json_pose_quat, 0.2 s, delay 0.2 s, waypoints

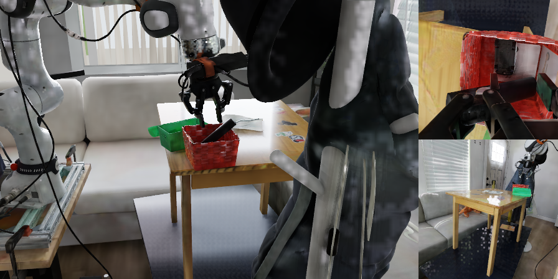R 554 -261 126, 15 1 -99, -95 -28 -14, 44. Camera 484 -1229 472, 6 92 -38, 100 -7 0
{"arm": {"position": [0.554, -0.261, 0.126], "rotation": [0.049, -0.798, 0.598, -0.055], "gripper": 0.044}}

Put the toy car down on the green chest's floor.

{"arm": {"position": [0.563, -0.260, 0.077], "rotation": [0.049, -0.798, 0.598, -0.057], "gripper": 0.043}}
